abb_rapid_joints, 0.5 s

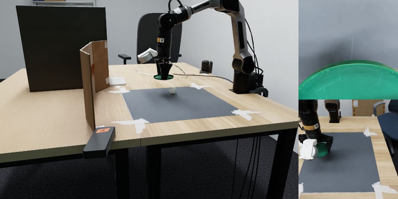R joints -2 106 -80 -1 65 6, 370 -20 90, 4 0 -100, -7 -100 0, 86. Camera 622 932 300, -19 -93 -31, -98 20 0
MoveAbsJ [-2.2,105.5,-80.0,-1.4,64.8,5.6], vmax, fine, tool0;
g_MoveTo 86.2;

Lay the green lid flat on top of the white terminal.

MoveAbsJ [-1.8,93.6,-65.5,-1.7,61.0,6.4], vmax, fine, tool0;
g_MoveTo 75.5;
